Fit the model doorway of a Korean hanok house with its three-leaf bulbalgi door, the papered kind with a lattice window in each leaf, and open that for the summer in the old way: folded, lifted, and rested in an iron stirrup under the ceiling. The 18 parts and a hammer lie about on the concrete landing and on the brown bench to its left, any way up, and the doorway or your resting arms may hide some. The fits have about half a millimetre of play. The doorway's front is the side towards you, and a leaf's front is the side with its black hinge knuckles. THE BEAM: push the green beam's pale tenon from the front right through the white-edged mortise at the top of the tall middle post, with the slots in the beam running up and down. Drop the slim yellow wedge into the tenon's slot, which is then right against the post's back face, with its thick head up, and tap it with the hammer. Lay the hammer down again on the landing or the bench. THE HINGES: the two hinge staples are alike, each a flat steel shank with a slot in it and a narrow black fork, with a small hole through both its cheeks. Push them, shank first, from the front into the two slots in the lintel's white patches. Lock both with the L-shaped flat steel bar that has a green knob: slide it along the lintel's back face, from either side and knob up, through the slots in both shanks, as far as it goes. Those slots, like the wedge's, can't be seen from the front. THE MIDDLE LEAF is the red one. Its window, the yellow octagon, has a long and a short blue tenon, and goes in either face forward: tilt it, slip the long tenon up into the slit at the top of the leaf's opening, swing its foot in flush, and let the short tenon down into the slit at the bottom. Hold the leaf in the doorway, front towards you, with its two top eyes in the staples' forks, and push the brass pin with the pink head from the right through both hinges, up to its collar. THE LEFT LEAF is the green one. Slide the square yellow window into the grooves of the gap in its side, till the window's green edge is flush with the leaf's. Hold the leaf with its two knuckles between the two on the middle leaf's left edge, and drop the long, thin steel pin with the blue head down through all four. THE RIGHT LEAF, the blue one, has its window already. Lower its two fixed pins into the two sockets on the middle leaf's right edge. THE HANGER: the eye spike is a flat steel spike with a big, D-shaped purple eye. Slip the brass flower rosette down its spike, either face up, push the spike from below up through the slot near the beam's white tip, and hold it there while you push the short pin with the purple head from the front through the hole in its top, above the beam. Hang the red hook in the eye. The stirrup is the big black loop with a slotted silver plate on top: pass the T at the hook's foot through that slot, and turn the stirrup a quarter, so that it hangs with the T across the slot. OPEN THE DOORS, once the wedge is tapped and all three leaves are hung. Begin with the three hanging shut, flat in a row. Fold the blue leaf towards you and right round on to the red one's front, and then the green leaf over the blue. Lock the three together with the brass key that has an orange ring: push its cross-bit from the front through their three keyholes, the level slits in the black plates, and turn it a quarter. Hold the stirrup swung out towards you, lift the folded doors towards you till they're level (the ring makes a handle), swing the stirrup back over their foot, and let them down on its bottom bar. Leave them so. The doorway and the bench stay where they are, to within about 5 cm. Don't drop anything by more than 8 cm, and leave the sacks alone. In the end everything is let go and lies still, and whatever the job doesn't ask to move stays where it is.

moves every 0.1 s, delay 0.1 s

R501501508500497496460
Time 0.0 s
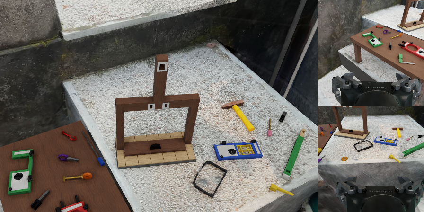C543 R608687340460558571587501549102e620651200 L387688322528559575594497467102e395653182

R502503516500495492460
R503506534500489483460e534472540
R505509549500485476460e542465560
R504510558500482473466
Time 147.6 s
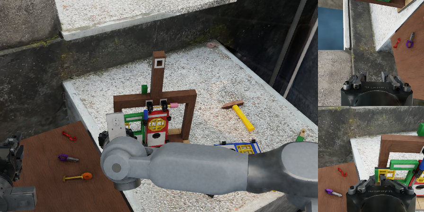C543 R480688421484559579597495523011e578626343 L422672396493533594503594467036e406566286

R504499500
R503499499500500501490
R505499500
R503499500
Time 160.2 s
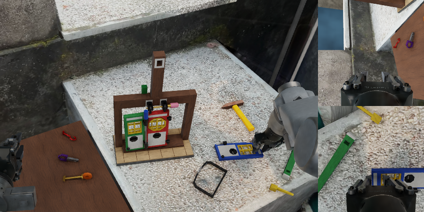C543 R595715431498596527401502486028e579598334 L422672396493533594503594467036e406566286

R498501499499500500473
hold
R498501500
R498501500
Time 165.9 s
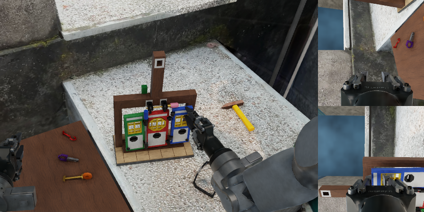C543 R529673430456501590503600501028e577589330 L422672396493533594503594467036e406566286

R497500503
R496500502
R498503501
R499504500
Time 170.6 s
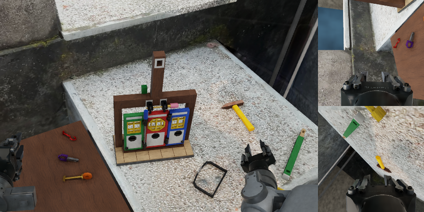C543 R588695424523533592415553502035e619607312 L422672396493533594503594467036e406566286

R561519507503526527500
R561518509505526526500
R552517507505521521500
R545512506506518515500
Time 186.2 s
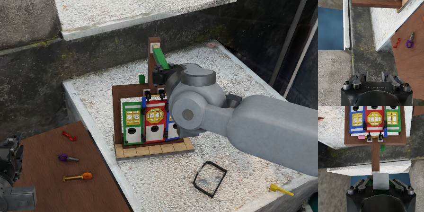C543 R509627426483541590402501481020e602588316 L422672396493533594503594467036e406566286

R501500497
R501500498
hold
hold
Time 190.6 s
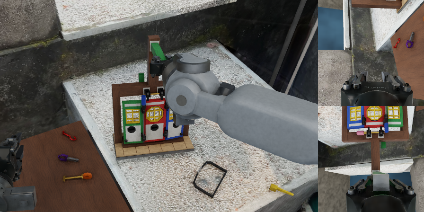C543 R508627434483540590402500481020e598589320 L422672396493533594503594467036e406566286

R500500500
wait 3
R499501502
R499502504
R499502506
R499502506
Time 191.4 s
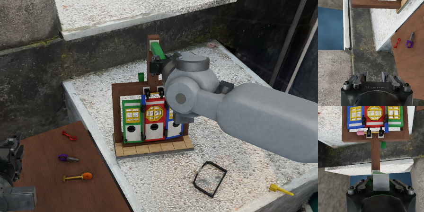C543 R507627435483541590402500481020e598589320 L422672396493533594503594467036e406566286

R499502504
R500502502
R500502502
R500502502
R500502501
R500502501
R500502502
R500502502
R499502503
R499503505
R499503506
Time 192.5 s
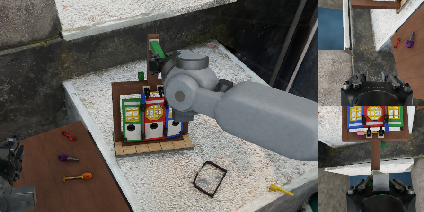C543 R507627436483541590402500481020e597589321 L422672396493533594503594467036e406566286

R499503506499500499490
R499504506
R499504506
R500504504
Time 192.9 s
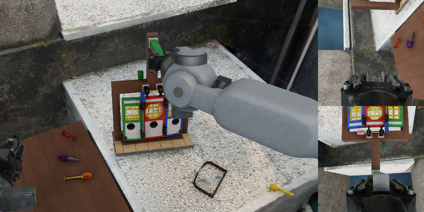C543 R507627438483541590402501481020e596589321 L422672396493533594503594467036e406566286

R500504502
R500504501
R500504501
R500504501
R500504501
R500504501
R500504501
R501504497
R502504494501501500490
R502504491502500500490
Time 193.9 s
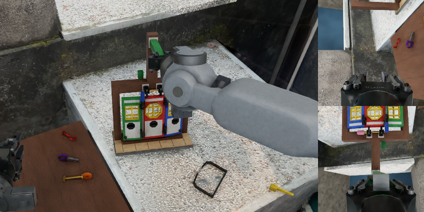C543 R507627438483541590402501481020e596589321 L422672396493533594503594467036e406566286

R502504490502499500490
R502504490502500500490
R502504490502500501490
R502504490502499501490
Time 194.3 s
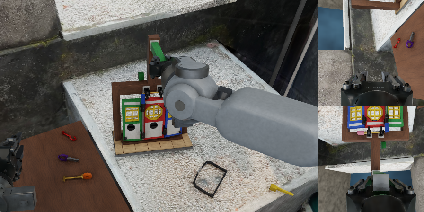C543 R508627434483537591402500481020e598589320 L422672396493533594503594467036e406566286

R502504490502500500490
R502505489503500500490
R502505489
R502505490502500500490
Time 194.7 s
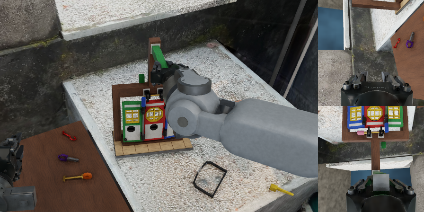C543 R508628430482533593402500481020e601590319 L422672396493533594503594467036e406566286

R502505490503500500490
R502505491503499501490
R501505492
R501504494501500500490
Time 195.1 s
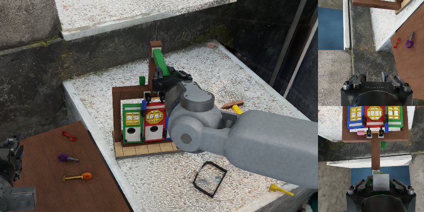C543 R509629426482529594402500481020e603591318 L422672396493533594503594467036e406566286

R500503497
R500503497501500500490
R501503495
R501504495501500500490
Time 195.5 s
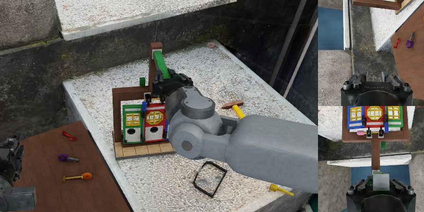C543 R509629425482528594402500481020e604591317 L422672396493533594503594467036e406566286

R501504495502500500490
R500503497
R500502499
hold
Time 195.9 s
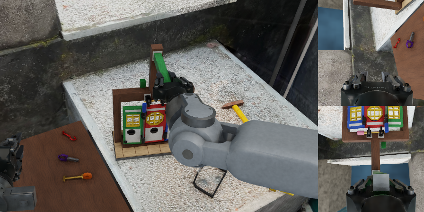C543 R510630423482526595402500481020e605592317 L422672396493533594503594467036e406566286

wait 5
R500502498
R501503497
R501503495501500500490
R501503497
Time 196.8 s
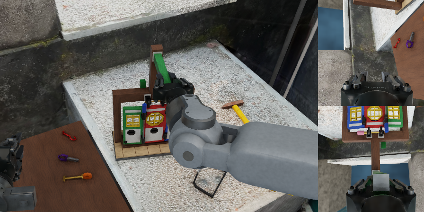C543 R510630422482525595402500481020e605592317 L422672396493533594503594467036e406566286

R501503497
R501503496501500500490
R501503497
R500502499
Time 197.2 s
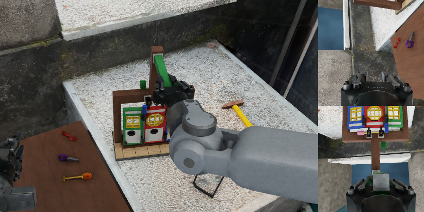C543 R510631421482524595402500481020e606592317 L422672396493533594503594467036e406566286

R500502500
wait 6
R500502499
R500502499
hold
R500502500500500500517
R500502500500500500517
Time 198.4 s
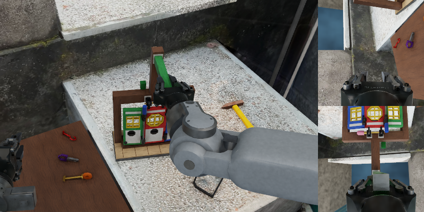C543 R510631420482523596402500481020e606592316 L422672396493533594503594467036e406566286

R500502500500500500514
R500503499499500500505
R500503499
R500503499
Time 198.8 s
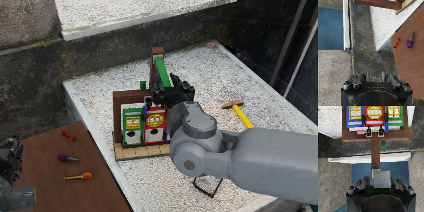C543 R510630421482523596402500481035e606592316 L422672396493533594503594467036e406566286

R500503499
R500503499
R500502499
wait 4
R500501500500500500465
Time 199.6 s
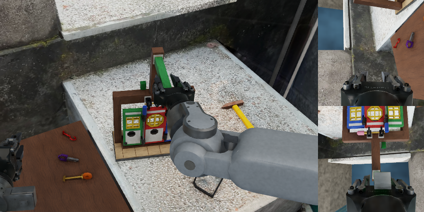C543 R510631420482523596402500482035e606592316 L422672396493533594503594467036e406566286

R500500500500500500465
R500500500500500500476
R500500501500500500481
R500500501500500500481
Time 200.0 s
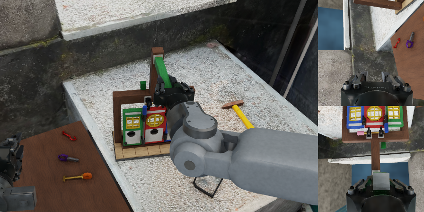C543 R510631420482524595402500481020e606592316 L422672396493533594503594467036e406566286

R500500500500500500481
hold
hold
hold
hold
R500500501
R500500502
R500500503
R500500500
hold
hold
hold
R500499500
R500499501
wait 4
R500499502
R499499503
R500499503
hold
hold
hold
R500500501
R500500500
hold
hold
R500500500500500500517
R500500500500500500517
